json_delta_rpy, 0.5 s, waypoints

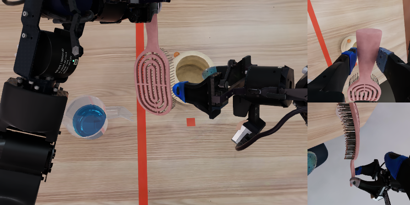R 308 -94 259, 25 83 -50, -45 56 70, 95. L 434 -30 283, 34 -55 -76, -25 -83 50, 27. Camera 127 -26 819, 25 -1 -97, -3 -100 0

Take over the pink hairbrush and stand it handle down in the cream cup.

{"right": {"position": {"x": 14.4, "y": 60.4, "z": -36.2}, "rotation": {"roll": 1.3, "pitch": 0.8, "yaw": 0.3}, "grip": 0.83}, "left": {"position": {"x": 0.0, "y": -0.1, "z": 0.0}, "rotation": {"roll": -0.4, "pitch": -0.6, "yaw": 0.5}, "grip": 0.00}}
